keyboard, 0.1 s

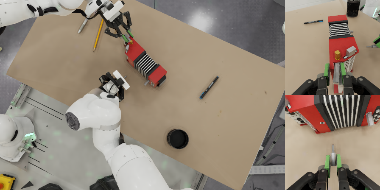R -100 1112 201, 39 76 53, 65 18 -74, 11. L -62 1064 385, 60 47 -65, -73 0 -68, 20. Camera 1181, 0 99 13, 100 0 0

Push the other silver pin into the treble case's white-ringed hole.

R> d1 r1 w5 x11 L> x20
